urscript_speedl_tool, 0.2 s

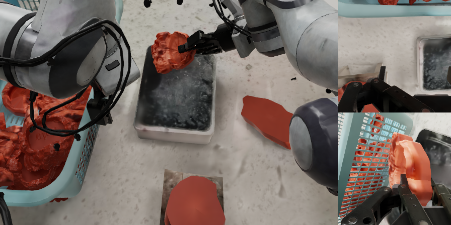R 47 778 608, -83 55 9, 55 78 29, 29. L -116 616 345, 0 100 0, 19 0 98, 87. Camera 954, 0 89 46, 100 0 0

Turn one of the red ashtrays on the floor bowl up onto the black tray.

speedl(in_tool([0.020, 0.065, 0.068, -0.03, -0.02, 0.57]), a=5) # right
rq_move(255) # right
speedl(in_tool([0.001, -0.010, -0.003, 0.00, 0.00, 0.01]), a=5) # left
rq_move(3) # left
